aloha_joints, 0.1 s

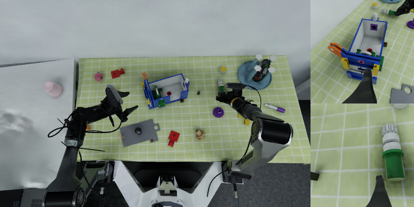R joints -10 104 -38 -56 -20 50, 383 -314 31, 64 14 -76, 2 -99 -16, 43. L joints 2 64 -46 -62 55 89, 270 144 252, 46 -70 -54, -85 -52 -5, 64. Camera -4 -1 999, 33 5 -94, 0 -100 -6
[0.036, 1.116, -0.799, -1.082, 0.965, 1.549, 0.64, -0.180, 1.823, -0.660, -0.971, -0.347, 0.873, 0.43]

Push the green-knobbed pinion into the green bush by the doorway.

[0.036, 1.116, -0.799, -1.082, 0.965, 1.549, 0.64, -0.159, 1.861, -0.685, -0.867, -0.361, 0.770, 0.43]
